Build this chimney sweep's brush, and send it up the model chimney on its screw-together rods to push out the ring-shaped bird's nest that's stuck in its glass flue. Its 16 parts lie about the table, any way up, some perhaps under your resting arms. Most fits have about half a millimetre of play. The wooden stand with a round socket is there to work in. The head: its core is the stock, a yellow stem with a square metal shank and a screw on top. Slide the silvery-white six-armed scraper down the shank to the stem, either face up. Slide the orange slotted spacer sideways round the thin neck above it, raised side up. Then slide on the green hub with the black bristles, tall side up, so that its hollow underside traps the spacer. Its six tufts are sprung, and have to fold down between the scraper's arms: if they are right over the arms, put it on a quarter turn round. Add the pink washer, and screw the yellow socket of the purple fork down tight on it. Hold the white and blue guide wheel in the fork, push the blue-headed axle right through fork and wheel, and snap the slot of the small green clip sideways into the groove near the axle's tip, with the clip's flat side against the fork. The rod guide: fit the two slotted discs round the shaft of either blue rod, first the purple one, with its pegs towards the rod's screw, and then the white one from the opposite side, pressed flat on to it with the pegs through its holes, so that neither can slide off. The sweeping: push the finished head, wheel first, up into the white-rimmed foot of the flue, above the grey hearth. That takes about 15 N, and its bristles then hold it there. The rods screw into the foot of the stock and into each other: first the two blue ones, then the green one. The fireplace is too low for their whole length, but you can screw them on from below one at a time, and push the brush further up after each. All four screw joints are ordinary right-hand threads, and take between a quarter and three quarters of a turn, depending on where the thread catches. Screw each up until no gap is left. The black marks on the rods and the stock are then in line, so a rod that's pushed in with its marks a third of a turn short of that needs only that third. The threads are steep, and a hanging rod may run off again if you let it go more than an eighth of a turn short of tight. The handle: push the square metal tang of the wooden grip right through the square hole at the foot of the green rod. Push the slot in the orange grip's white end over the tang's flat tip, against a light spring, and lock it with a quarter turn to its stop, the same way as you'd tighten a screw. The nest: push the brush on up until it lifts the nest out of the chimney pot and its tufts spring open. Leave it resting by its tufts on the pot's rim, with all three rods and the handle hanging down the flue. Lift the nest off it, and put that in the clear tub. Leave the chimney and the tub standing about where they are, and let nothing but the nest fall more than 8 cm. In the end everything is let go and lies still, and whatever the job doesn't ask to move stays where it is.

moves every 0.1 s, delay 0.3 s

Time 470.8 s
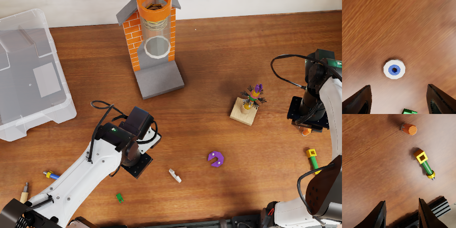C569 R595689311520597485590475464030 L474709292504600502579498438052

R515506475502467513500 L494508496498501503500
R513506476504467513500 L494508496498501503500
R513507477506467513500 L495507496498501503500
R520506482509468512500 L495507497498501503500
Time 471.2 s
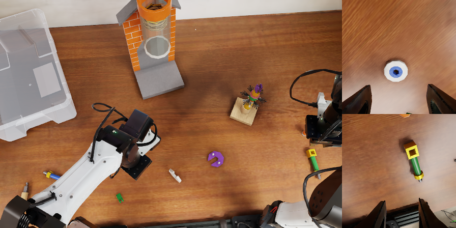C569 R604695301510598483598488487030 L473711291503600502578499437052

R528504488512469510500 L495507497498501503500
R522500496511474507500 L495507497498501503500
R523501499511477505500 L495507497498501503500
R530502502511480504500 L495507497498501503500
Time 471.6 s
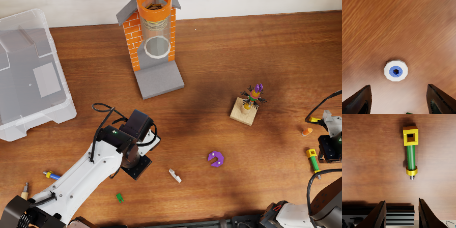C569 R611699292499599486600502510030 L473711291503600502578499437052

R540501501513483502500 L496506497
R532496505512485500500 L497504498
R533494504512485498500 L498502499
R537495501513485497500
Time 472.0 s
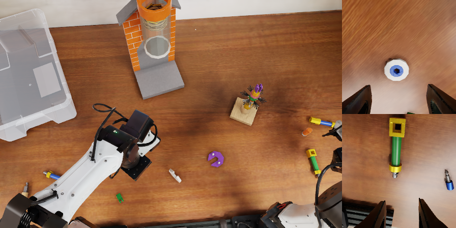C569 R619702288493600493596509525030 L473712291502600501578499437052

R542497497513486496500
R531495500511487496500
R523499503509488496500
R520503505508490495500
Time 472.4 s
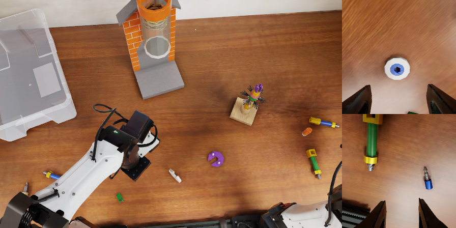C569 R630704286491600501594508534030 L472713290501600501577500437052

R519506504507492496500
R514506502506494497500
R509504502505495498500
R505504503504496499500
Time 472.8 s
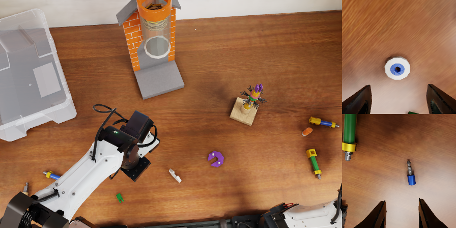C569 R637707284493600506591504541030 L472713290501600501577500437052

R502505503504496500500
R500507504503497500500
R500507503503497499500
R500507503503497499500
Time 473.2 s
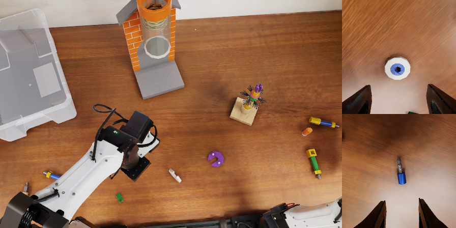C569 R640710284494599509590502543030 L472713290501600501577500437052

R500505503503497500500
R500502503503498500500
R501500504503498499500
R501498504503498499500
